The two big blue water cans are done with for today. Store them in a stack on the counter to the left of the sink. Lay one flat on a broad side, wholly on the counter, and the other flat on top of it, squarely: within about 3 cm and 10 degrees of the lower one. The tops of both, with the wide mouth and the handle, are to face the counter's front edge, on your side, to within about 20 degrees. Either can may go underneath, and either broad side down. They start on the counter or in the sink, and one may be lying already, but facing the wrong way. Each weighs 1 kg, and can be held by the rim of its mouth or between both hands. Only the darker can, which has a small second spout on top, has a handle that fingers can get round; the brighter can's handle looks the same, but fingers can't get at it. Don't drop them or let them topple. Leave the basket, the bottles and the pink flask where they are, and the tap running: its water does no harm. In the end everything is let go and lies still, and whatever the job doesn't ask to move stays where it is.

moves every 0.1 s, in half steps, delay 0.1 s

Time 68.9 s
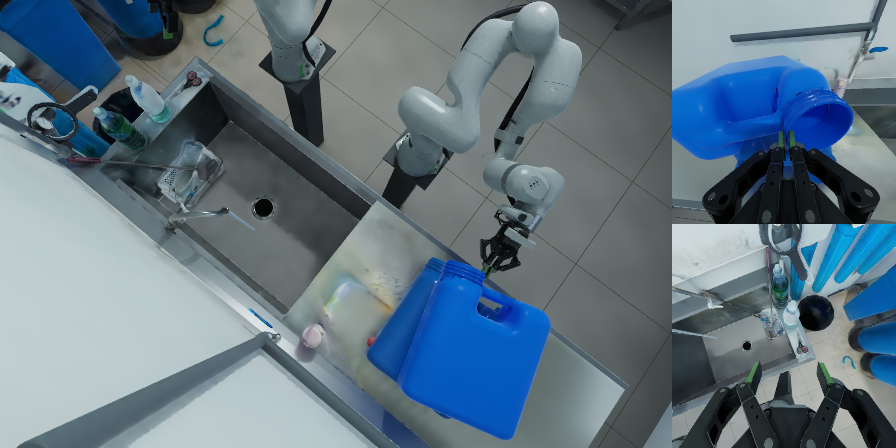C579 R372771443459588477450499586088e504736513 L608810267447525419417501555009e630748425

L453500499487510506491
L453496499489510505491
L456498499490510507491
L457502501490510507491
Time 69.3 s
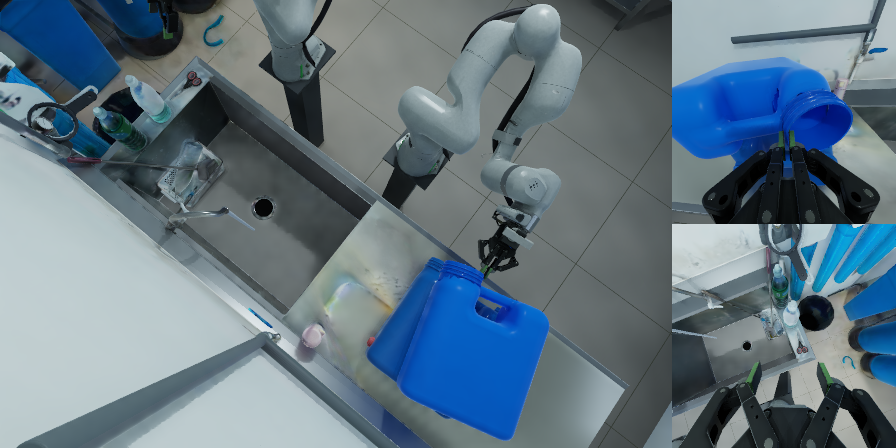C579 R372771443459588477450499586088e504736513 L608812267446523419417502555009e632751425

L458506502490512507491
L458506502491510504491
L457504501491512504491
L457504501492512503491
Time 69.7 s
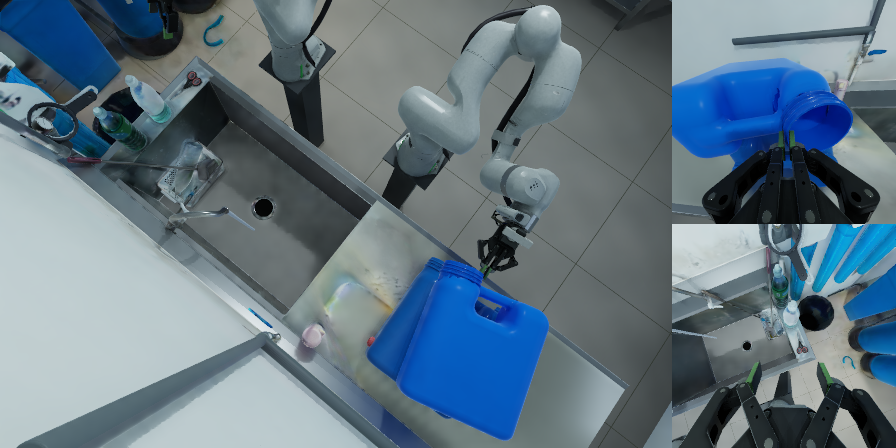C579 R372771443459588477450499586088e504736513 L608812267446521418417501555010e633752425

L457502501494512502491
L457502501494512502491
L457502501494512502491
L457502501494512502491
L457502501494512502491
L458502502494512502491
L458502502494512502491
L458502502494512502491
L458502502494512502491
L458502502494512502491
L458502502494512502491
L500500500500500500491
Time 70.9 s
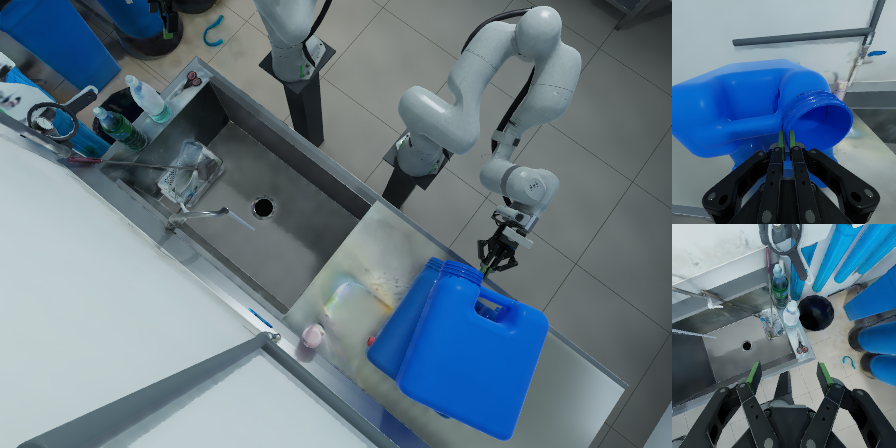C579 R372771443459588477450499586088e504736513 L608812267446520418417501555010e633753425

hold
hold
hold
L496500501
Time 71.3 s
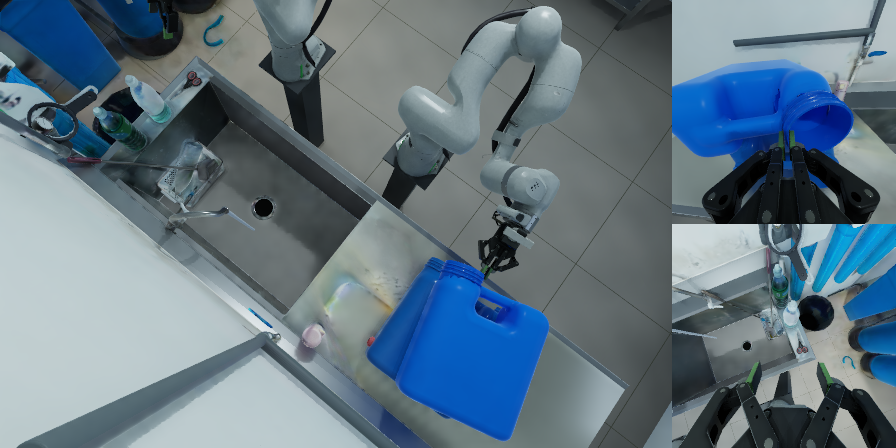C579 R372771443459588477450499586088e504736513 L608812267446520418416501555010e633753425

L496500501
L496502501500500500540
L494502502500500500540
L494502502500500500540
